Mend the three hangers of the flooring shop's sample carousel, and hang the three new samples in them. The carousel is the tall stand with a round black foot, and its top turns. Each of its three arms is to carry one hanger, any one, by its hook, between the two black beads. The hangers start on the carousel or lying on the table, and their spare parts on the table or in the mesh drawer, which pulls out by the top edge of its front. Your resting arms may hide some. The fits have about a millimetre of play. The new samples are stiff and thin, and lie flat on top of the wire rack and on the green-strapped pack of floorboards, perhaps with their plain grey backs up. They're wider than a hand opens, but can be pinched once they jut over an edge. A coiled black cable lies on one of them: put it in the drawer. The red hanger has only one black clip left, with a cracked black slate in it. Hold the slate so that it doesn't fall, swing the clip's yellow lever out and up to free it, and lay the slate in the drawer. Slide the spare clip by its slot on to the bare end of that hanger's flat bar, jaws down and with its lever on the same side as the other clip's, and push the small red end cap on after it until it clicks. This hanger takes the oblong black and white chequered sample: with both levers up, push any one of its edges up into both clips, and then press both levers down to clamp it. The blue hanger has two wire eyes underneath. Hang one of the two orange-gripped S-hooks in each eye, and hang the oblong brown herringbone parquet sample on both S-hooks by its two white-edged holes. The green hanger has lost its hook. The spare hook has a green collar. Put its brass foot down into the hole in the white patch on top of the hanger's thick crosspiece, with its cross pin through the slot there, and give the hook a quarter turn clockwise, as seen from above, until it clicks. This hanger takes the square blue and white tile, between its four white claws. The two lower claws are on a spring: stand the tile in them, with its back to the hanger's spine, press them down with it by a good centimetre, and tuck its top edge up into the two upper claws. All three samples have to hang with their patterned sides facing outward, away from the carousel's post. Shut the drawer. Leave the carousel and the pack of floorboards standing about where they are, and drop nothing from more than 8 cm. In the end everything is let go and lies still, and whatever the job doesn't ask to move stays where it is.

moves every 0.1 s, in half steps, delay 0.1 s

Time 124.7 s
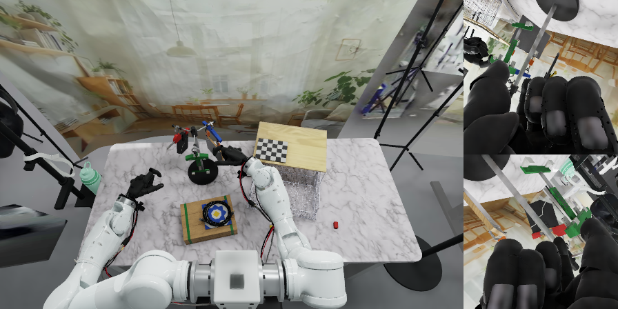C557 R479756410402509481520504402031e554756309 L417757385585542530474484595030e380720263

R518532446516480479500
R515524462511486486500
R513526461510488484500
R511530447515482477500
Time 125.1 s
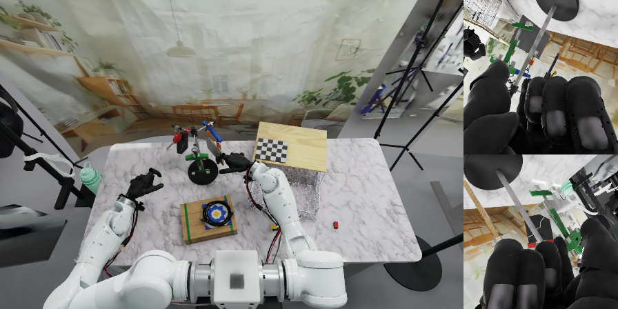C557 R482760402407524472531510406031e561757306 L417757385585542530474484595030e380720263

R513538440518478475500
R511536440518476475500
R508534440518478475505
R505534442518478475505
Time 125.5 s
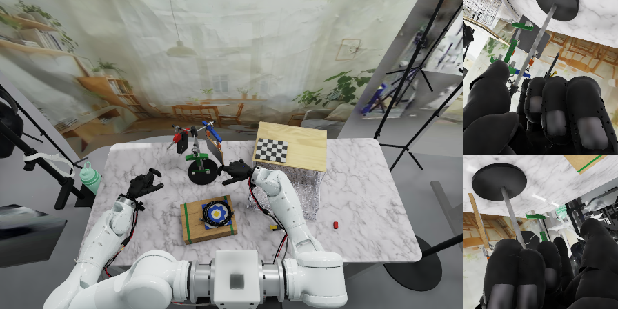C557 R485768390419544462548515414033e567757303 L417757385585542530474484595030e380720263

R503534443518476475500
R503532443520476474500
R501532445518478475500
R499532444518478475500
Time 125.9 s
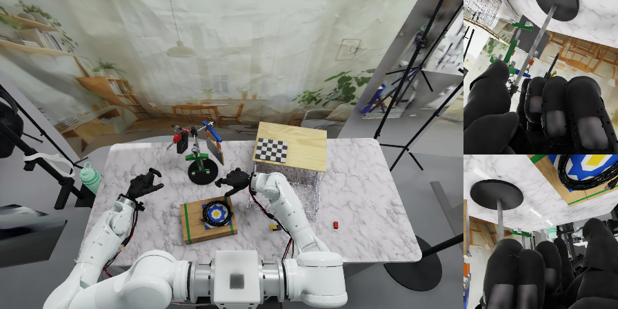C557 R486774379435564458564516425034e573757301 L417757385585542530474484595030e380720263

R496532447518476475500e537488504
R494532448518476475500e538484508
R497532451520476474500
R495528453517476476500
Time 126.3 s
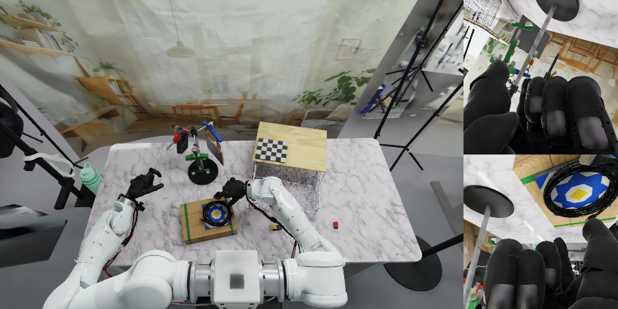C557 R485781369456580459578512439034e578755301 L417757385585542530474484595030e380720263

R496516473510486487500
R495516478510488487500e520486515
R497520477513486484500e524482520
R497518474513484484500
